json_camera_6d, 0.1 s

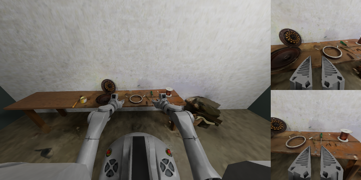R 201 105 787, -11 -9 99, 99 -7 11, 45. L -150 108 786, 11 -9 99, 99 6 -10, 46. Base. Camera 594, -1 -86 -51
{"right": {"position": [0.201, 0.105, 0.787], "rotation": [-0.059, -0.993, -0.100, 0.992, -0.070, 0.106], "gripper": 0.045}, "left": {"position": [-0.150, 0.108, 0.786], "rotation": [0.045, -0.994, -0.096, 0.993, 0.055, -0.104], "gripper": 0.046}, "base": [0.000, 0.000, 0.000]}

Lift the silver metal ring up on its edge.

{"right": {"position": [0.201, 0.105, 0.787], "rotation": [-0.059, -0.993, -0.100, 0.992, -0.070, 0.105], "gripper": 0.045}, "left": {"position": [-0.150, 0.108, 0.786], "rotation": [0.045, -0.994, -0.096, 0.993, 0.055, -0.105], "gripper": 0.046}, "base": [0.010, 0.000, 0.000]}
